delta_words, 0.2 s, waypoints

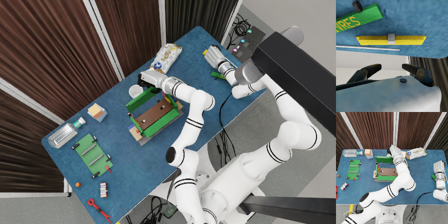R 266 1097 710, 40 77 51, -78 -1 62, 39, tips -9 70 130, -9 130 136, -15 88 81, -33 87 76, -52 92 73. L -78 926 427, -28 94 -20, -61 -1 79, 13, tips -7 80 135, -5 118 142, 6 89 89, 23 90 84, 42 97 82. Camera 1201, 0 94 33, 100 0 0

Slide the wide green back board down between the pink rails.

R right 0 close 3t500500500i500500500 L right 2 down 5 tipaway 0 close 13t500499500i500501500m500500500l500500500
